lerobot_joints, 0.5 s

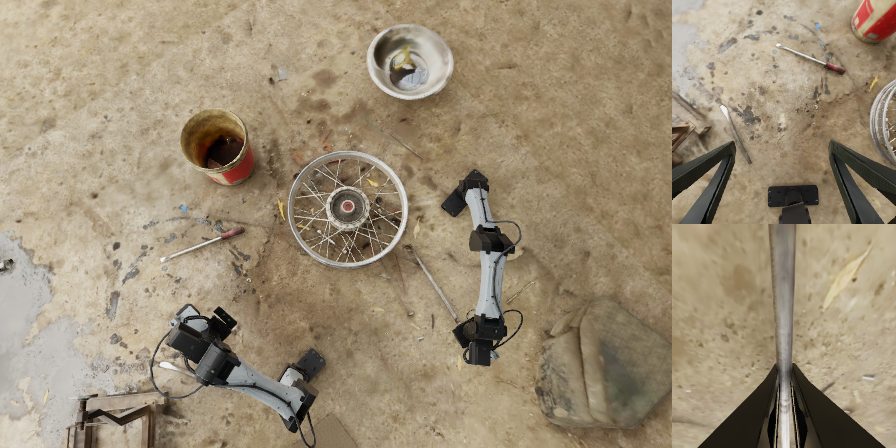R joints 127 147 138 -79 -3 -35, -306 -42 39, -6 0 -100, 32 95 -2, 14. L joints 12 77 101 -85 7 11, 274 478 311, 49 -2 -87, -1 -100 2, 98. Camera 9 249 1465, 17 -18 -97, -73 -68 0
{"right_j1.pos": 126.7, "right_j2.pos": 147.3, "right_j3.pos": 137.7, "right_j4.pos": -78.5, "right_j5.pos": -2.6, "right_j6.pos": -34.8, "right_grip.pos": 15, "left_j1.pos": 11.9, "left_j2.pos": 77.4, "left_j3.pos": 101.3, "left_j4.pos": -85.4, "left_j5.pos": 6.9, "left_j6.pos": 10.7, "left_grip.pos": 100}

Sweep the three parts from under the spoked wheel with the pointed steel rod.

{"right_j1.pos": 127.8, "right_j2.pos": 144.1, "right_j3.pos": 132.6, "right_j4.pos": -76.4, "right_j5.pos": -3.7, "right_j6.pos": -55.8, "right_grip.pos": 0, "left_j1.pos": 11.9, "left_j2.pos": 77.4, "left_j3.pos": 101.3, "left_j4.pos": -85.4, "left_j5.pos": 6.9, "left_j6.pos": 10.7, "left_grip.pos": 100}
